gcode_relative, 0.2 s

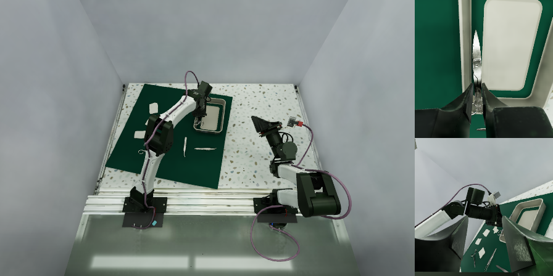R 328 -198 256, 87 37 33, 47 -45 -75, 54. L 474 60 66, 45 -2 -89, -7 -100 -1, 12. Camera -167 14 962, 49 0 -87, 1 -100 0

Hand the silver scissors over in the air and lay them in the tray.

T1 G91 G1 X-0.9 Y0.2 Z0.3 A-0.1 B-0.3 C0.1 S53.8
T2 G91 G1 X4.8 Y-6.1 Z-9.6 A0.1 B0.2 C0.0 S0.0
